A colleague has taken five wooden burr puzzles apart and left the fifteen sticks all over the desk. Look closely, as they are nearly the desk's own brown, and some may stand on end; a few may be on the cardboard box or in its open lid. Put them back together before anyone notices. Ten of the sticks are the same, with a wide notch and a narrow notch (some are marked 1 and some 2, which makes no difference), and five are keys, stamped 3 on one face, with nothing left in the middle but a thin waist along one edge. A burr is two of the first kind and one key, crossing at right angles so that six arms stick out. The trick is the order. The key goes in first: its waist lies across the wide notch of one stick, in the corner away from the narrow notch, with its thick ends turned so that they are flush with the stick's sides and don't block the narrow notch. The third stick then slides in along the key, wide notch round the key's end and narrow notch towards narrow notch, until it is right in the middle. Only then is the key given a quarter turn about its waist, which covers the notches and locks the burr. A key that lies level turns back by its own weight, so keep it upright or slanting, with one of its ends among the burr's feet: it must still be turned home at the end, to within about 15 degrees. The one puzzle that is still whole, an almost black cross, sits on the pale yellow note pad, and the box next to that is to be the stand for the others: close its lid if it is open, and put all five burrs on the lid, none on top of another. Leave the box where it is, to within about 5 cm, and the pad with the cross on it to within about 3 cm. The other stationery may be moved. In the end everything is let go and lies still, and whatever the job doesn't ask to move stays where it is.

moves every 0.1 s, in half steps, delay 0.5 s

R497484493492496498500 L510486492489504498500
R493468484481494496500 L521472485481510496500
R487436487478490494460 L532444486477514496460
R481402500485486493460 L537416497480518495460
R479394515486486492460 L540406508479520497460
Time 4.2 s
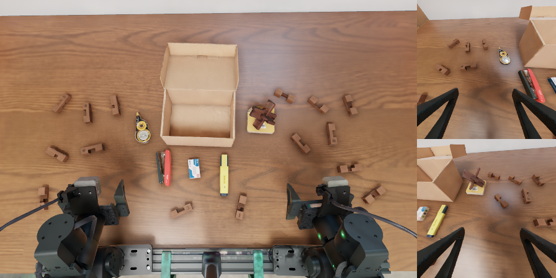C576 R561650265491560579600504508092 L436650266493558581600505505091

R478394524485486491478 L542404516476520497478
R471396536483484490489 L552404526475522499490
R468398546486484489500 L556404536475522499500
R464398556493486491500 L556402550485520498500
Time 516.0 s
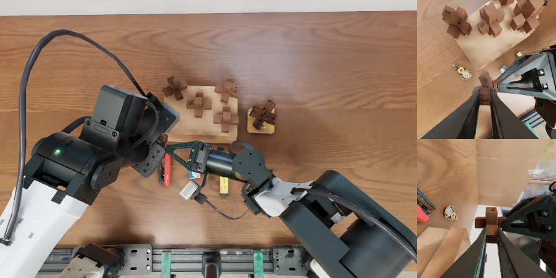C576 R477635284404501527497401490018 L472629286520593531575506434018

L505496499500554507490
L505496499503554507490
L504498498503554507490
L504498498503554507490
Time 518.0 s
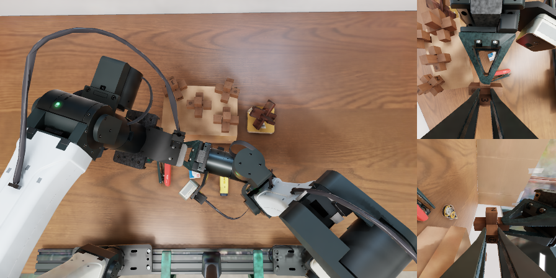C576 R477634285404500528497401490018 L475630285529595506474513404018

hold
hold
hold
hold
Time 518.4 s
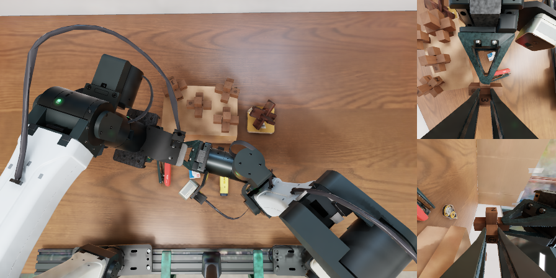C576 R477634285404500528497401490018 L475630285529596504473512404018

R501500498500498500536
R501500498500498500536
R498502499500500500526
L505494499
R501502503 L505494499
R502504504 L505494499
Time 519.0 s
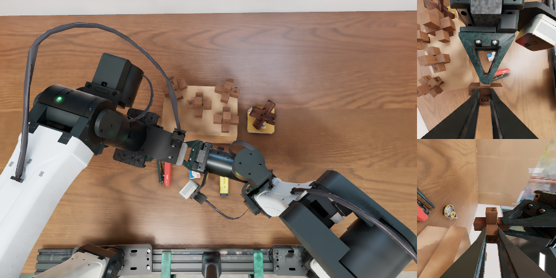C576 R477634285404500528497401490026 L474630285529596504474512404018

R502504504 L505494499
R517504499 L505494499
R532504494 L505494499
R551506484 L505496499
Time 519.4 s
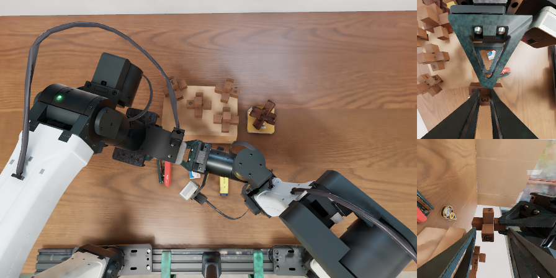C576 R477634284404500526497401489052 L474630285528596504474511404018

R569508478 L504496498
R570512481490500494500 L503486499498496499490
R569522486479500488500 L502476501496492500490
R558500505480504490500 L504468512496488500490
R550470521489508496500 L505472522496486500490
R532468517496506500500 L505488519493488500490
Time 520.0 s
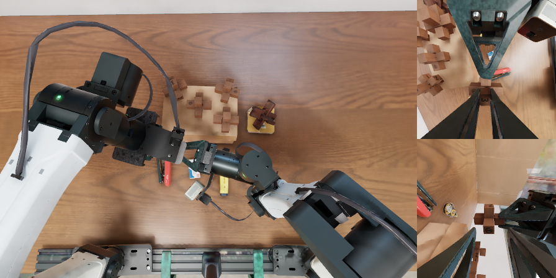C576 R483634284404499529498401489052 L474630285528596504474511404018

R528456524499508502500 L503494523493486500490
R528450535499512502500 L504492528496484500490
R527440540505514503500 L506490532498484499490
R533434543509516505500 L506496536498484499490
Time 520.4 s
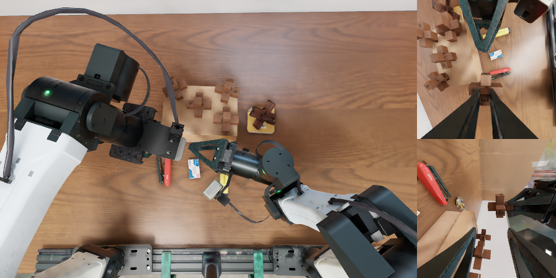C576 R493633286406507533492400498052 L475623287529596506477513404018

R538440546505518503500 L506502541496484500490
R544440547505520503500 L505506543496482500490
R547434547510522506500 L501516540496482500490
R548442545510522506500 L500522535496484500490
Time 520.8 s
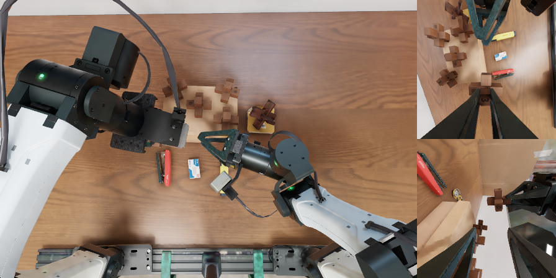C576 R498626291408506539492400497052 L476620292530595509482515403018

R545452541509520505500 L498526534496486500490
R541462536507518504500 L498526531497488501490
R527474525503512502500 L494520522497490501490
R524488522499512502500 L492522514495490501490
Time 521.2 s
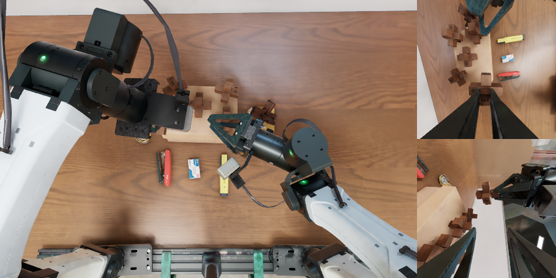C576 R504616298412502547494400494052 L478618298530595511488515402018

R525496520497512501500 L492526509495492501490
R530500520497512501500 L492530509493492503490
R526502518497512501500 L490532505491492504490
R523502516497510501500 L489536503489492503490
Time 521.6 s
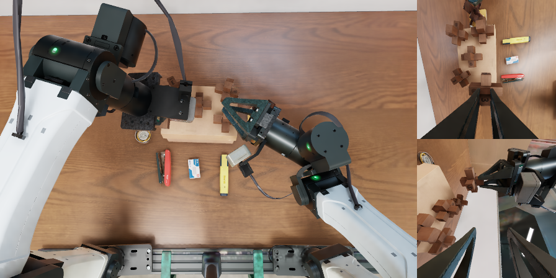C576 R510610303416498554495401489052 L479620301530594512491515402018

R521504515497510501500 L487538502489492503490
R523506516497510501500 L488538500489494503490
R523508516496510500500 L488542497488494504490
R518508513496508500500 L490540497488494504490
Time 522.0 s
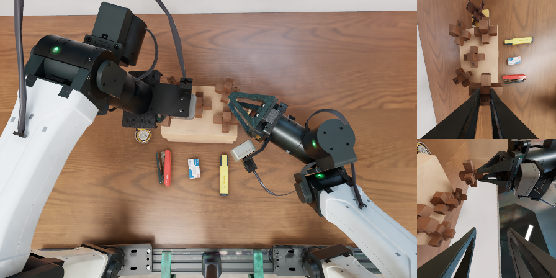C576 R513610305418498557495401490052 L479621302531594513492516402018

R513508510497506501500 L490538497488494504490
R509508508 L489536498489494503490
R508508507 L489534498491494504490
R508510507496504500500 L490534497491494504490
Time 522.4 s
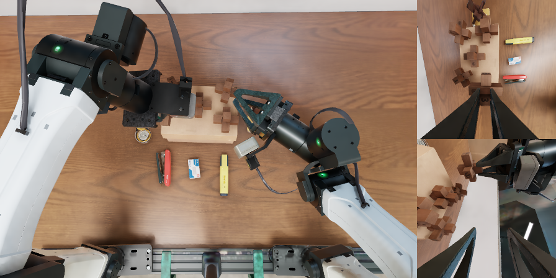C576 R515610307420498560494401490052 L479622303531594513493516401018

R508510507496504500500 L489534496489494503490
R509510505 L490526497491496504490
R505510503 L493516500496496502490
R502510501 L497508501
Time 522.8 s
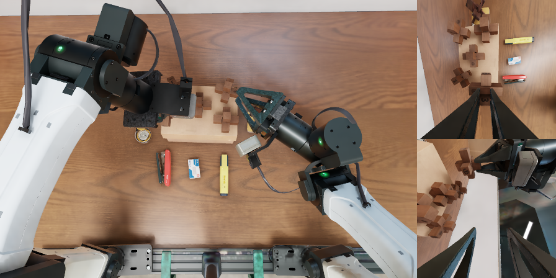C576 R516610307420498561494401489052 L479622303530594513493515401018

R500508500 L497502501
R500508500
R500506500
R500506500
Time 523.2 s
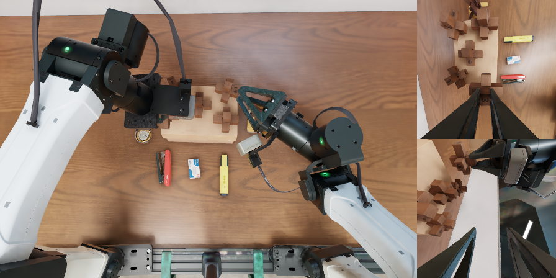C576 R517610308421498562494401490052 L478626302529595509495511401018

R500504500
hold
hold
hold
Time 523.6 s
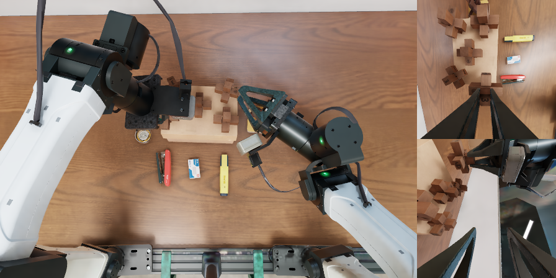C576 R517611308422499562494401491052 L477627302529595509496511401018

L501514503495502501490
L501528505492502502490
L502538508489500503490
L502532508489500503490
L501528505492502502490
L501524505492502502490
L501522505493502500490
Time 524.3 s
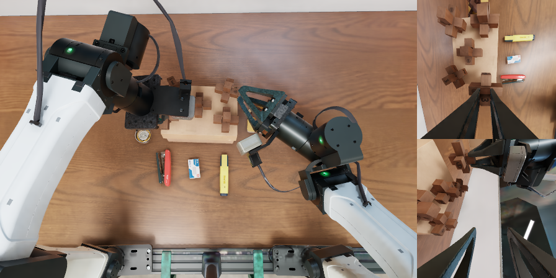C576 R517611308422499562494401491052 L477628302528596508496509401018

L503524507493502500490
L503518507
L503518507495502501490
L504520505495502501490
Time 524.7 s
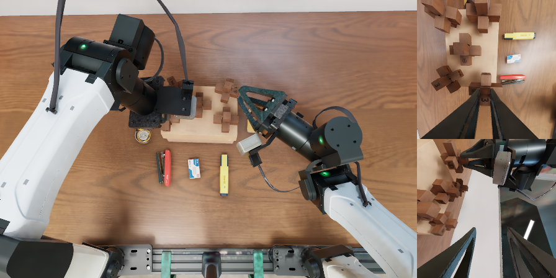C576 R517611308422499562494401491052 L477632303527596503496505400018

L504516505
L504508505
L504506505
L504506505
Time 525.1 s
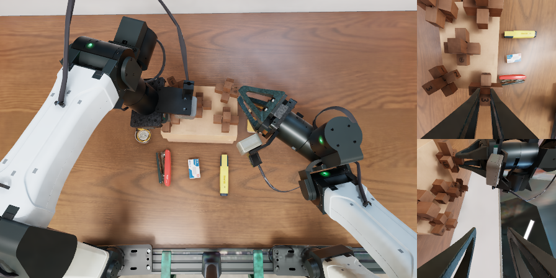C576 R517611308422499562494401491052 L477635303526597501497502400018

L504506505
L504506505
L504506505
L504506505
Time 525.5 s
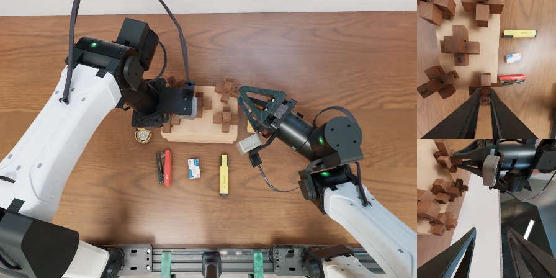C576 R517611308422499562494401491052 L477636304526597499497500400018

L503506502
L503506499
L501504498
L501504498
L501504498
L501504498
L501504498
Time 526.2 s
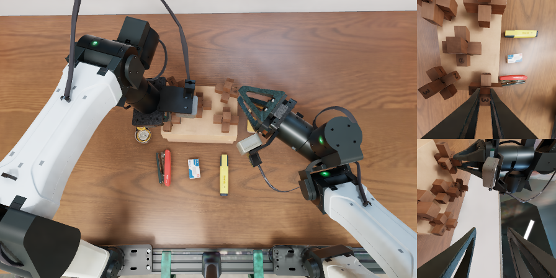C576 R517611308422499562494401491052 L477637304526597499497500400018

L501504498
L501504498
L501504498
L501504498
L501502498
L500498500
L500498500500500500535
L500498500500500500535
L501498498503500499525
L501488498
L501486498
L499486497
L499472495508500498500
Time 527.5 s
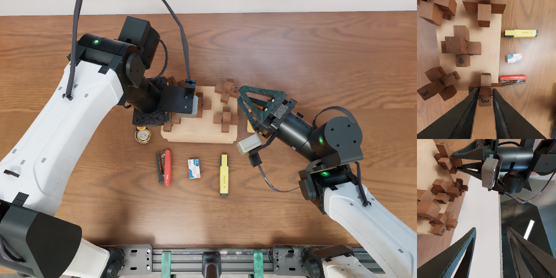C576 R517611308422499562494401491052 L477638304525597497496498400051

L499456495512500496500
L498436492519500495500
L498422492523500493500
L498414487526500492500
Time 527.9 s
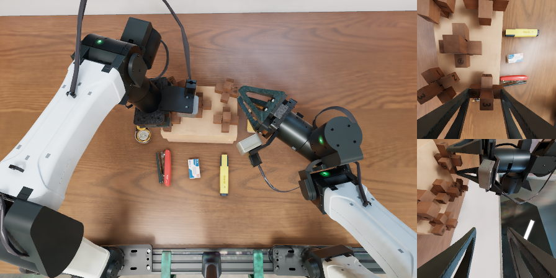C576 R517611308422499562494401491052 L477638305525597498496499400051

L497416486526500492500
L489430479516484493500
L484442476507468497500
L477456472500456496509
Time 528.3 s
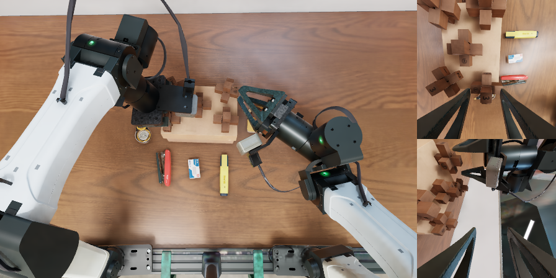C576 R517611308422499562494401491052 L477632304527596505496506400051

L471466466498450496509
L468472460499446495500
L466474459499444495500
L465476461500442493500
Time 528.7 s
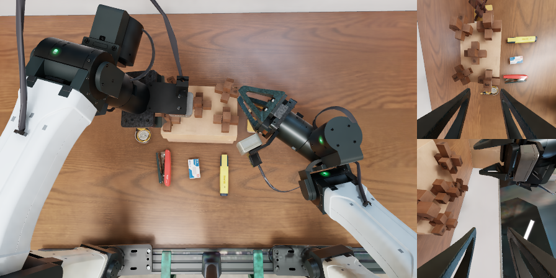C576 R517611308422499562494401491052 L477620303530594517500518402051

L465480465501440491500
L465484465502440489500
L465488465502438489500
L463492464503438488500
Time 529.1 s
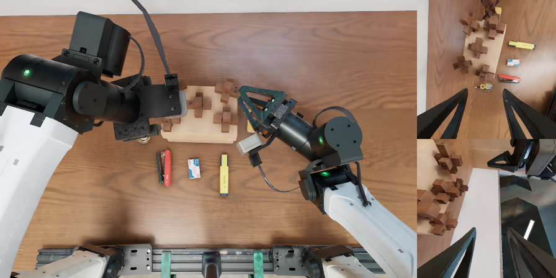C576 R517611308422499562494401491052 L473616297528593523522517404060

L463494464503438488500
L463498464502440485500
L464500467502440485500
L463504468503440483500
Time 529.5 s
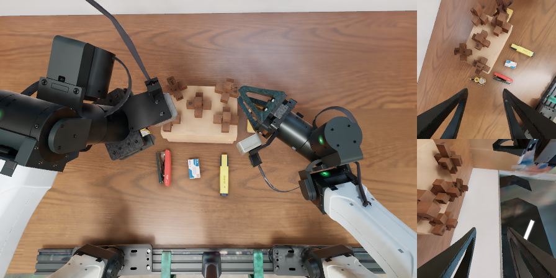C576 R517611308422499562494401491052 L469614290525592531547516413060

L465506469503440483500
L464508471504440481500
L464510471504442481500
L472508481503456488500
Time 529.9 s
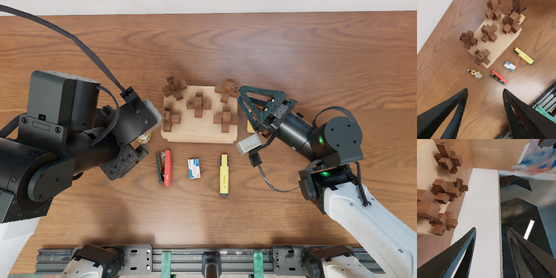C576 R517611308422499562494401491052 L465614284522590539569514429060

L474508485503460488500
L475510487502464489500
L474512485502466489500
L479506492502472492500
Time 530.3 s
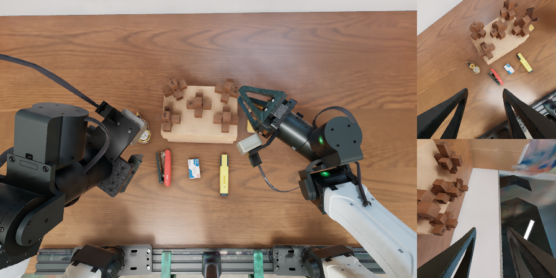C576 R517611308422499562494401491052 L461615279520587546585508448060

L481506493503478495500
L482508491502480497500
L481508489502482497500
L483508490502484497500
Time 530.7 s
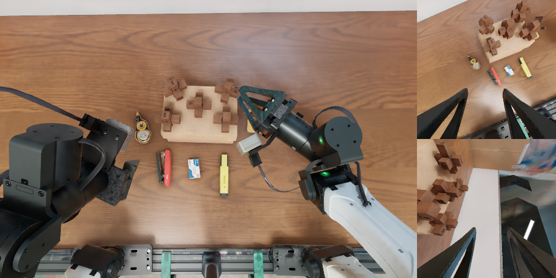C576 R517611308422499562494401491052 L459617275518585549592503462060

L485506493502486497500
L486504496501488498500
L488500500502490501500
L488500500502490501500
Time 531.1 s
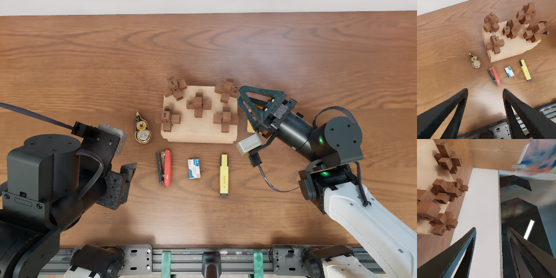C576 R517611308422499562494401491052 L458618274517584551595501468060

L488500500502490501500
L490500501502492501500
L493500500502494501500
L495500501
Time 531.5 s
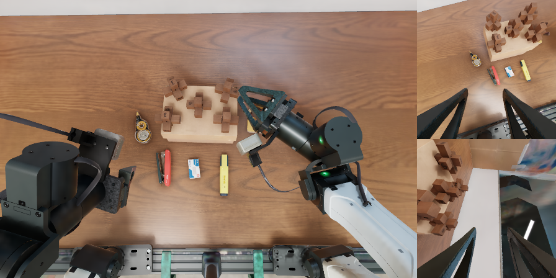C576 R517611308422499562494401491052 L457619273517584552596499470060

hold
hold
hold
hold
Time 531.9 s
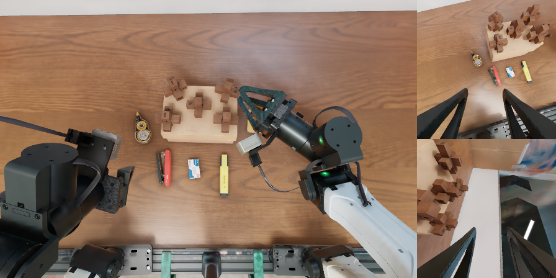C576 R517611308422499562494401491052 L456619273515583553596500473060

hold
hold
hold
hold
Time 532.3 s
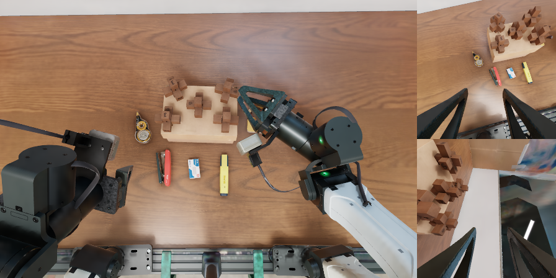C576 R517611308422499562494401491052 L456618273514583554597500474060

hold
hold
hold
hold
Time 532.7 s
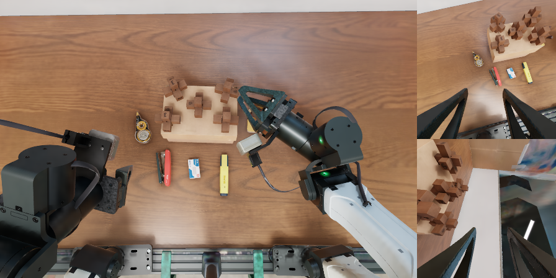C576 R517611308422499562494401491052 L456618273514583554597500474060

hold
hold
hold
hold
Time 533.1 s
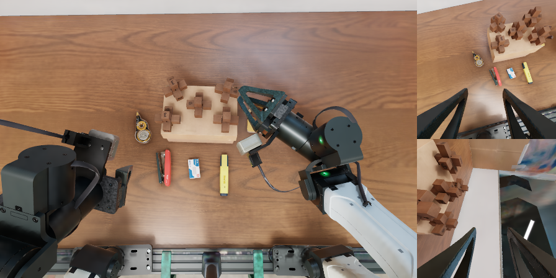C576 R517611308422499562494401491052 L456618273514583554597500474060

done
